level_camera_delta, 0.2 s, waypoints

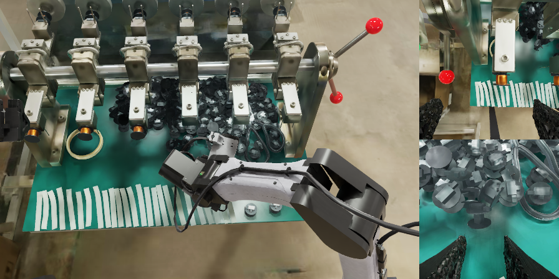R 36 808 386, 21 73 65, 96 -2 -30, 41. L -363 545 336, 0 89 45, 100 -2 5, 94. Camera 841, 1 87 49, 100 -1 0

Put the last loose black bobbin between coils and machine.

R496492505504500499501 L500500500
